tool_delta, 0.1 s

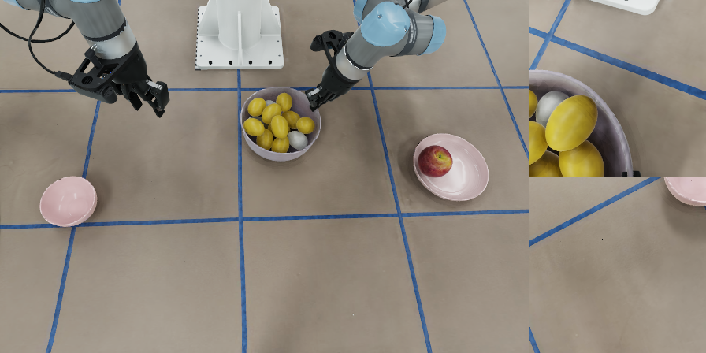R -229 633 452, 9 99 -5, -92 10 39, 56. L 167 734 548, -26 96 10, 87 19 45, 6. Camera 802, 4 91 42, 100 -5 0

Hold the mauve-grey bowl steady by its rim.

R495489502500500500500 L500500500500500500494
